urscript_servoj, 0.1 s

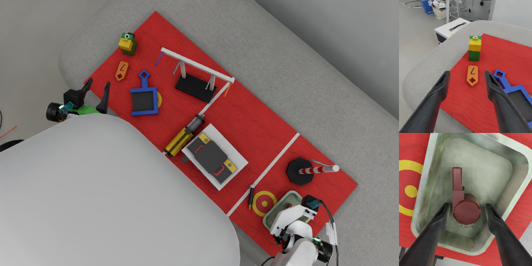R joints -12 -34 12 1 34 7 68, 248 -237 26, 25 8 -96, 33 -95 0, 41. L joints 35 35 -5 -27 -47 43 -19, 164 307 114, 83 50 -26, 52 -85 0, 40. Camera 168 -14 795, 11 11 -99, 69 -72 0
servoj([-0.2029, -0.5985, 0.2044, 0.0192, 0.5870, 0.1299, 1.1833]) # right
rq_move(0) # right
servoj([0.6033, 0.6029, -0.0934, -0.4748, -0.8257, 0.7502, -0.3324]) # left
rq_move(6) # left

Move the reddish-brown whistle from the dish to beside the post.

servoj([-0.2062, -0.5958, 0.2137, 0.0211, 0.5755, 0.1299, 1.1821]) # right
rq_move(255) # right
rq_move(5) # left
